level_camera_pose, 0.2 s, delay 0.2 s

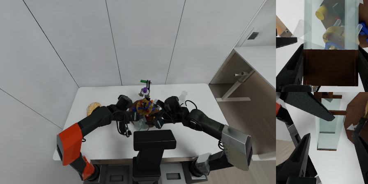R 48 613 287, -77 61 21, 48 33 81, 60. L -16 634 308, 58 76 30, -82 51 27, 60. Camera 831, -2 79 62, 100 2 0
R512653322423561521548533581060 L496658327558576530418551527060

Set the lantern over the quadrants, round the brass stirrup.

R507658323423561520549536580061 L496658327558576530418551527020
